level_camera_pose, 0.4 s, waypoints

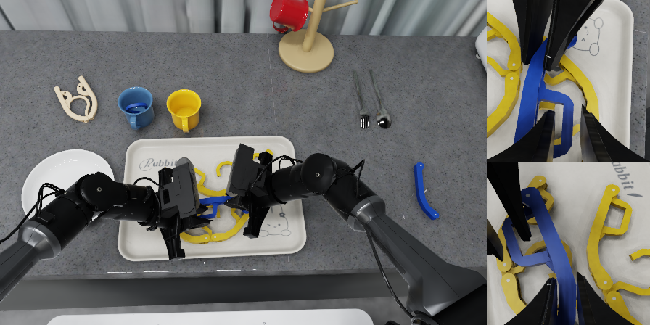R 16 668 263, -64 76 11, 19 2 98, 13. L -43 665 226, 68 72 15, 21 0 -98, 21. Camera 745, 5 89 46, 100 -6 0
R504667316436576511519502598013 L489666306568572515521500402021

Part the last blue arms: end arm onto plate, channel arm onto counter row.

R504667316436576511519502598000 L490668307567573513519500402021
